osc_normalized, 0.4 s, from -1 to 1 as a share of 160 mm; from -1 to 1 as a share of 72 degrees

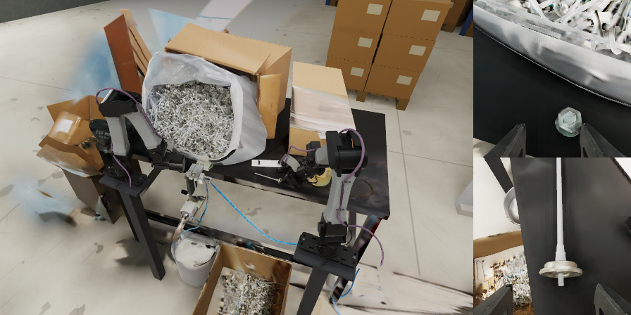R 264 -210 43, 3 69 -73, 99 -9 -5, 50. L 191 340 28, 76 33 -56, 37 -93 -4, 34. Camera -636 -385 977, 68 31 -67, 41 -91 0

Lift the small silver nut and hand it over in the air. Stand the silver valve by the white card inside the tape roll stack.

[0.007, 0.030, -0.079, 0.004, -0.003, -0.004, -0.11, 0.066, 0.026, -0.054, -0.001, -0.002, -0.002, 0.25]
